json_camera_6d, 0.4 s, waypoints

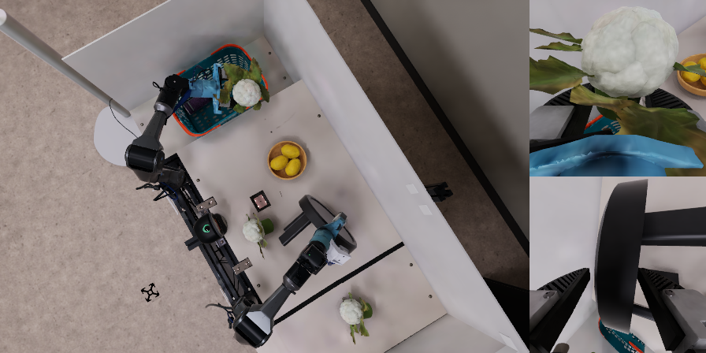R 225 164 1233, 39 -27 88, -59 66 46, 80. L -77 -299 1257, 89 -7 45, -2 98 20, 58. Camera 1597, 0 -10 -99
{"right": {"position": [0.225, 0.164, 1.233], "rotation": [0.711, 0.696, -0.099, -0.586, 0.665, 0.463], "gripper": 0.080}, "left": {"position": [-0.077, -0.299, 1.257], "rotation": [0.451, 0.187, -0.873, -0.024, 0.980, 0.197], "gripper": 0.058}}

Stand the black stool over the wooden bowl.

{"right": {"position": [0.229, 0.165, 1.238], "rotation": [0.708, 0.699, -0.103, -0.584, 0.661, 0.470], "gripper": 0.023}, "left": {"position": [-0.077, -0.299, 1.257], "rotation": [0.450, 0.189, -0.873, -0.026, 0.980, 0.199], "gripper": 0.018}}
